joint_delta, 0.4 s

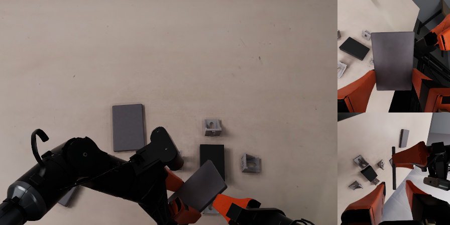R joints 53 49 -36 -3 34 -103, 158 -96 232, 50 57 -65, 19 66 72, 40. L joints -37 91 -54 -60 54 60, 186 -22 169, -14 -73 -67, -80 -32 51, 69. Camera 60 5 899, 37 0 -93, -1 -100 0

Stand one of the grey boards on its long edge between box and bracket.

R480575524524403482498 L500500501500500500459
